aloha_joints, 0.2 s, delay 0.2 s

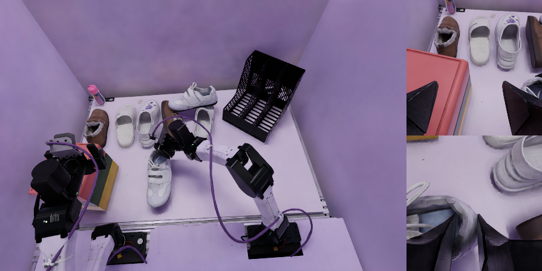R joints 45 121 83 9 -28 -15, 351 150 101, 21 88 -43, 97 -23 1, 24. L joints 7 35 53 -32 0 0, 244 334 312, 96 13 -24, 13 -99 -1, 82. Camera -100 -49 924, 53 0 -85, -5 -100 -3
[0.127, 0.608, 0.930, -0.560, 0.005, 0.006, 1.00, 0.780, 2.106, 1.452, 0.157, -0.489, -0.258, 0.30]

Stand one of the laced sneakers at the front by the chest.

[0.127, 0.608, 0.930, -0.560, 0.005, 0.006, 1.00, 0.791, 2.123, 1.401, 0.279, -0.493, -0.261, 0.00]
